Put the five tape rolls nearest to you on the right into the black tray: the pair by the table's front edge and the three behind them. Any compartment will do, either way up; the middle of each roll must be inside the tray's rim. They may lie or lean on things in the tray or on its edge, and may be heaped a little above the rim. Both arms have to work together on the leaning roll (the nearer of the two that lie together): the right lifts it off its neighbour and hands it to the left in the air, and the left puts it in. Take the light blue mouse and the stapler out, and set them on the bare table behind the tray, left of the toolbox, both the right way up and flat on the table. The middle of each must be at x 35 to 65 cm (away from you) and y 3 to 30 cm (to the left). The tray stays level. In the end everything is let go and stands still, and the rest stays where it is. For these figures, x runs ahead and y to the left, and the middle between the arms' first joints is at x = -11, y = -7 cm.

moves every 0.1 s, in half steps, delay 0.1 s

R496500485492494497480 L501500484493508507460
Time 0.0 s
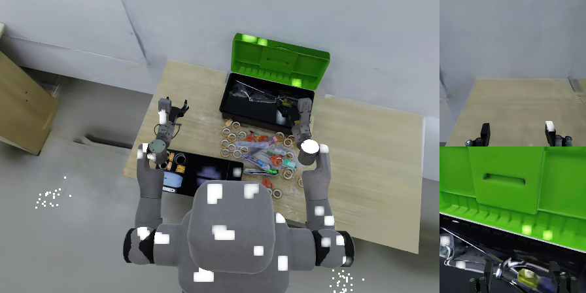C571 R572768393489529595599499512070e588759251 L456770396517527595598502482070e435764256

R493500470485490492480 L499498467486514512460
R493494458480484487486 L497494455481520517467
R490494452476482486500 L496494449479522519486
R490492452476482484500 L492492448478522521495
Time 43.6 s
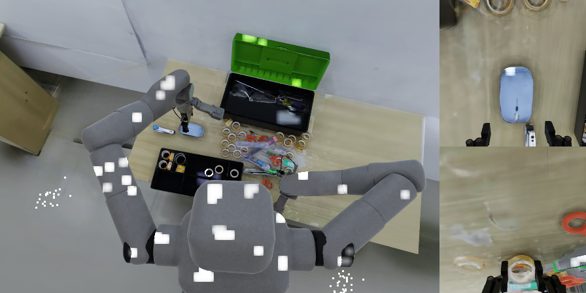C571 R570800323515592535409499541032e625692292 L468780375500600500479500402069e426680317

R494466489496500499490
R485452495485500506490
R481446507478500513490e521472469
R483446520482502513490e519474473
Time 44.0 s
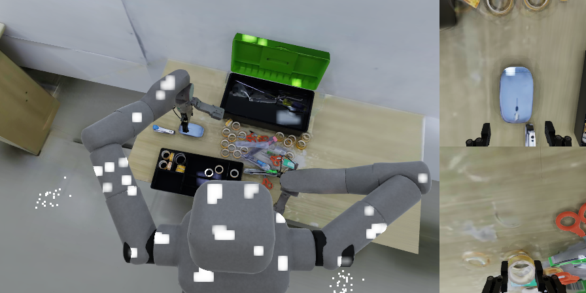C571 R567793319511597523408501540032e627689290 L468780375500600500479500402069e426680317

R489452520484502510490
R495472517491500505490
R502488514
R501498504
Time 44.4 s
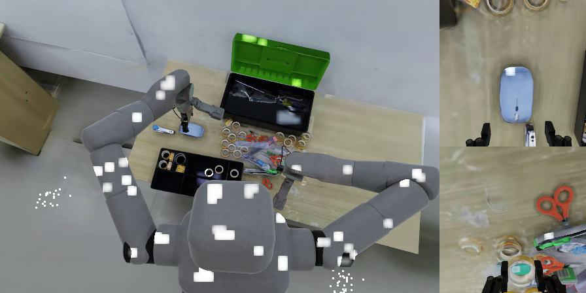C571 R566787321507599516409500541032e628686287 L468780375500600500479500402069e426680317

hold
hold
R489490506502498511490 L506494487498500489487
R476482510505494521490 L514488476497498479487
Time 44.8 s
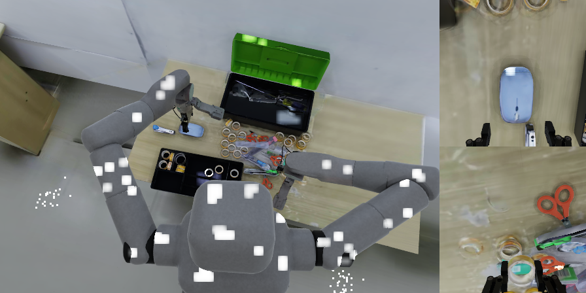C571 R565787322504599516408498540032e629686285 L469780374503600500479500402066e423680316

R468476513505494531490 L516482466497496469490
R464474512504492535490 L519478460496496465500
R463472514506492535490 L517476458496496463500
R465472517506492535490 L519476458496496463500
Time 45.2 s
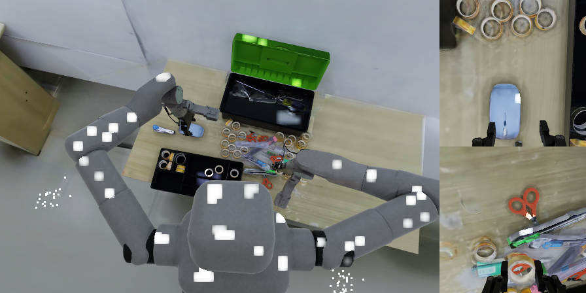C571 R555781324476595519410471532032e634686276 L473775365529596497482503402056e411682309

R467472517504492535490 L519478456496496465500
R467472517504492535490 L519480456496496465500
R465472517506492535490 L519480456496496463500
R467476515504492535490 L517480456496496463500
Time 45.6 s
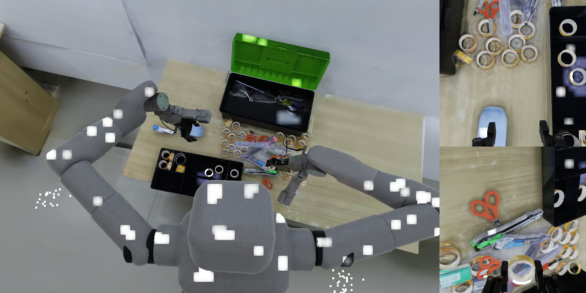C571 R548776327453586520417450524032e636687270 L478771358550586496485504401056e402685302

R468478513504492535490 L517480456494496465500
R468478513505492533490 L517480456494496465500
R464478510503492533490 L519480458496494465500
R464478512503492535490 L519482456496494465500
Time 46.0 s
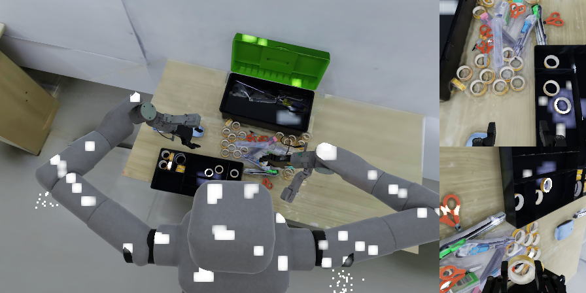C571 R540770329431570519432429517032e637688269 L482767350571570495488504401056e394690293

R460482510504490535490 L521482457494496463500
R460486508505490533490 L523484459494496465500
R457486503503488533490 L526486462496496465500
R457488503503488535490 L532486463496496465500e489534478
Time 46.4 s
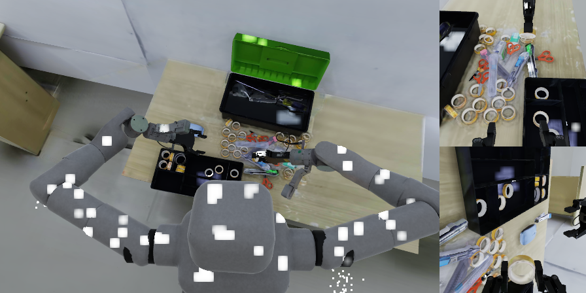C571 R531764331414549515451413510032e635691273 L488762342587549495492505400056e390695287

R455490503503490535490e484536538 L536492465494496465500e494538487
R455494501503490533490e480542539 L540492468494496465500
R454496497503490533490 L539498474493496467500
R458500495501490529490 L538500480495498471500
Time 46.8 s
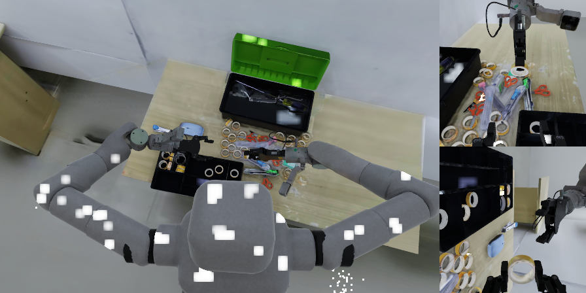C571 R522761332403523509477403503032e631698281 L496759336597523496496503400056e390701287

R468502497500492522490 L529504486495498479500
R474502498501494518490 L524504490497498483500
R476502498502494514490 L521502493496498485500
R478502498500494512490 L519502493496500487500
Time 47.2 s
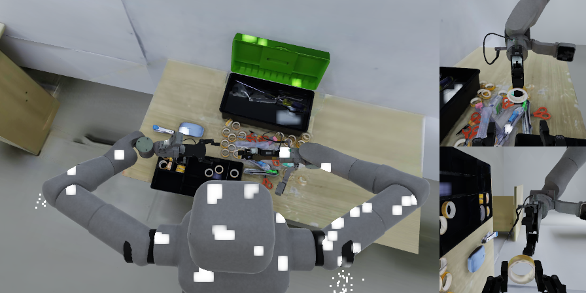C571 R517760332401512506488401501032e627702287 L501759334599511497497501400056e392705289

R480500499500496512490 L517502495498500488500
R484500497500498510490 L513502496500500490500
R484500497501496508490 L513502496497498491500
R484500497502496511490 L512500498497498491500
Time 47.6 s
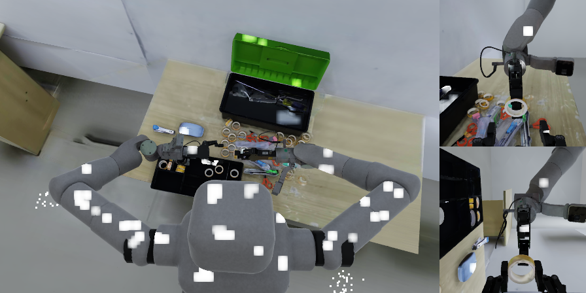C571 R514760332400504504496400500032e625706290 L504759334600504498498501400056e394708291

R484500497502496511490 L513502496499500492500
R490504496 L506502499
R496502499
hold
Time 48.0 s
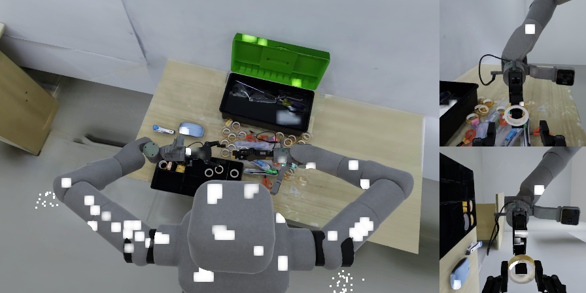C571 R513760332400500502500400499032e623708292 L505759333600500498498500400056e395710292

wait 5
L514498500
L524498500
L529498497
L525498498
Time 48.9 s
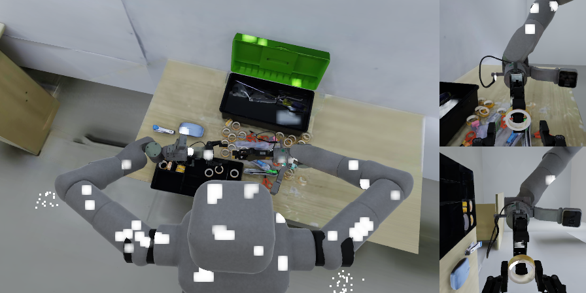C571 R512760332400500502500400499032e623708292 L509759333600500498498500400056e396711293

L514498498
L512498498
L514500500
L516500499
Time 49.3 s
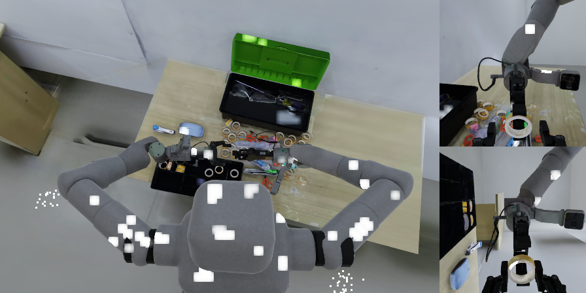C571 R512760332400500502500400499032e623708292 L511759333600500498498500400056e397711294

L516500499
L512500498
L509500497498500500466
L502500498498500500466
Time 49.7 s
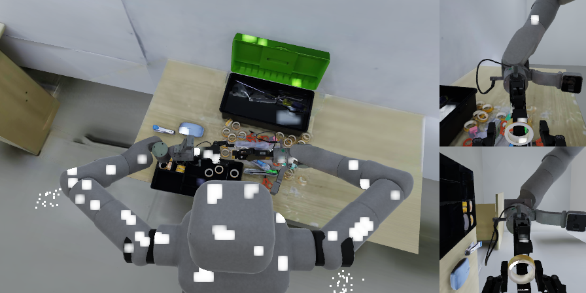C571 R512760332400500502500400499032e623708292 L514759333600500498498500400045e398712295

L502500500500500500477
L502500502500500500485
L500500502500500500485
L500500502500500500485
hold
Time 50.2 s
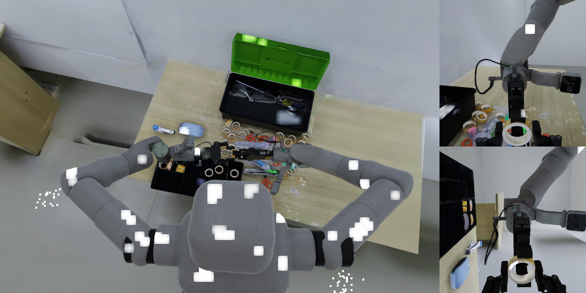C571 R513760333400500502500400499032e623708292 L514759333600500497497500400038e398712296

hold
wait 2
R500500498500500500514
R500500498500500500514
R500500500498500500511
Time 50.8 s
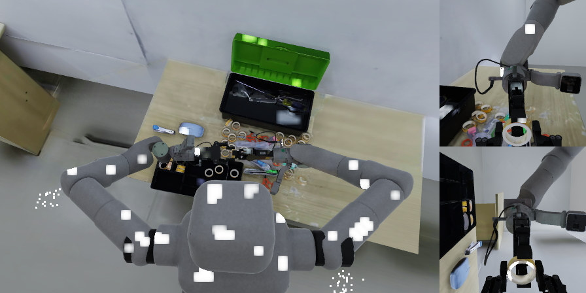C571 R512760332400499501501400499043e623708292 L514759333600500498498500400038e398712296

R501500504
R503502505
R503500505
R503500505
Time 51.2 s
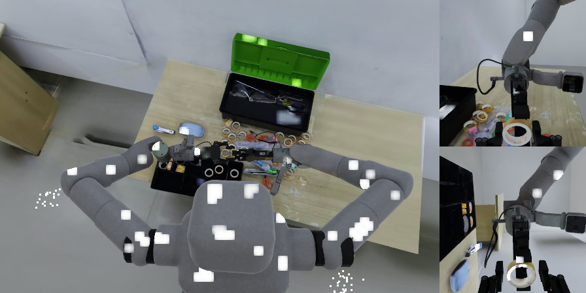C571 R512760332400499501501400500045e623707291 L514759333600500498498500400038e397711295

R519500505 L480500499501500504490
R536502504 L458500499501500508490
R551506508501504492500 L441504499503500521490
R555508509501504484500 L440508496505502533490
R550506506500504478500 L440506494506504535490
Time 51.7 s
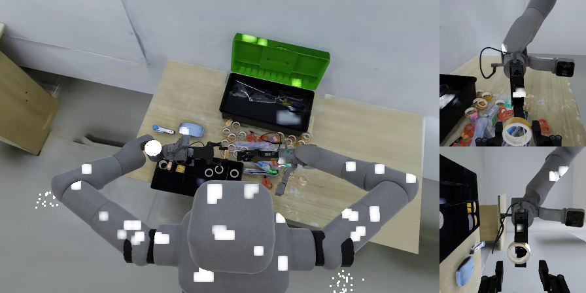C571 R520761331400504501496400501045e626705288 L504761332599515496496501400038e393706290

R543506507498506473500 L442506493506504535490
R539504506499506471500 L443510489504502537490
R539504506500504472500 L443510489504502535490
R539504506500504474500 L443510487506504535490
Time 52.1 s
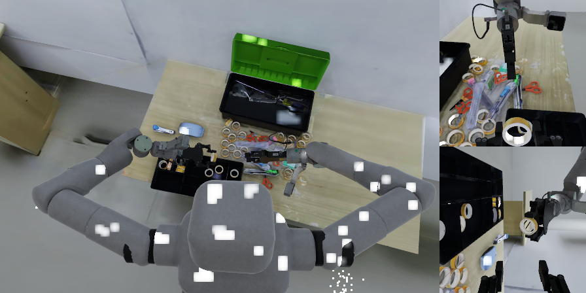C571 R527764330403525503476403503045e631698282 L493764330591541495493502400038e388698282

R539506506498506473500 L446512485506504535490
R538506504498506473500 L448512486504502535490
R538506504500504474500 L448514484504502535490
R538508504500504474500 L448514484506504535490e489498466
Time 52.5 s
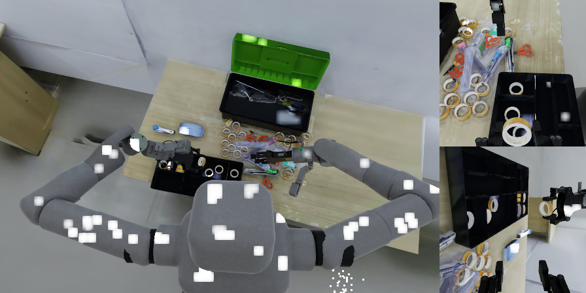C571 R534767330410543504457410506045e634693276 L481768327577564494490503401038e384695275

R538508506498504473500 L448514482504504535490
R536508504498504473500 L450514482504502535490
R536508504500504474500 L448514482504504535490
R536508502498504473500 L450512484504504535490
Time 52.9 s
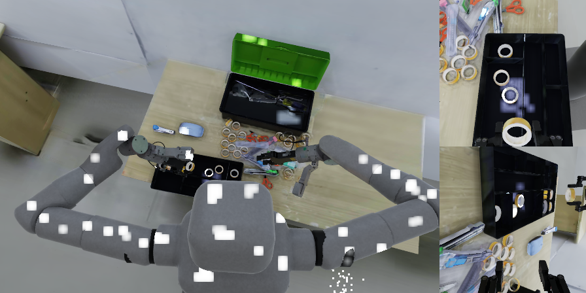C571 R541770329420560505440420509045e635690273 L470772323557582495486503401038e383694270

R536510504498504473500 L450514484504504535490
R534510503498504473500 L450514482504504535490
R534510503498504473500e504500488 L449516480504504535490
R534508503500504474500e504502490 L451520480504504535490
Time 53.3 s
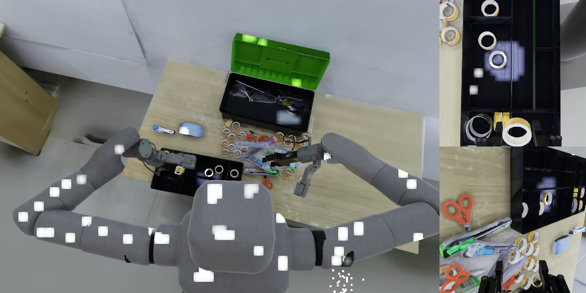C571 R548773328434575504425434512045e636689271 L459775320532595497483503401038e383693270

R532512501498504473500 L453524480503504535490
R533514499498504473500 L458532481503504535490
R532510503498504473500 L462538482503504535490
R533510499498504473500 L479552482500504524490
